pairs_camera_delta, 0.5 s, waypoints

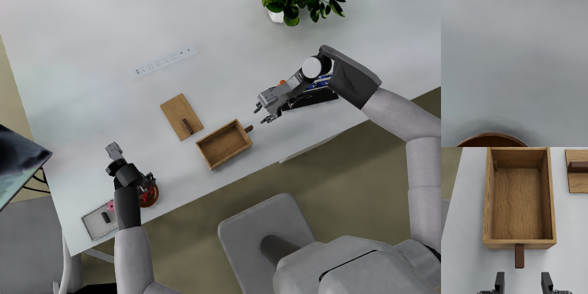R 143 -112 1000, -52 47 72, -51 -84 19, 36. L -270 150 1062, 3 28 96, 77 -62 15, 19. Camera 1120, 0 -22 -98

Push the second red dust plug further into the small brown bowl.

R: position x=+0 y=+0 z=+0 rotation rx=+0.4 ry=+0.4 rz=+0.6 grip=+1 | L: position x=-3 y=+10 z=+9 rotation rx=+0.2 ry=+0.6 rz=-3.0 grip=-14
